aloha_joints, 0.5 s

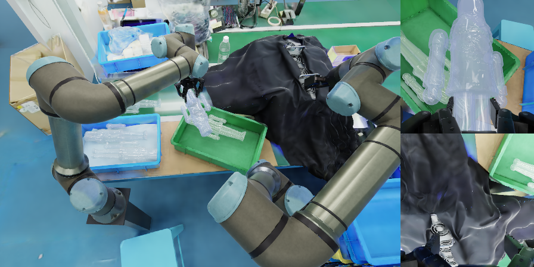R joints 46 -126 111 -94 -71 -40, 375 -440 406, 45 3 -89, 0 100 3, 88. L joints 49 -65 79 -87 -111 -62, 460 35 193, -45 -9 -89, -40 91 11, 49. Camera -165 -13 1011, 48 0 -88, 3 -100 2
[0.856, -1.140, 1.382, -1.514, -1.945, -1.084, 0.56, 0.798, -2.197, 1.936, -1.649, -1.238, -0.690, 1.00]

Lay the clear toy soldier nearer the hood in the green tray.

[0.643, -1.441, 1.938, -2.234, -2.032, -2.240, 0.10, 0.798, -2.197, 1.936, -1.649, -1.238, -0.690, 1.00]
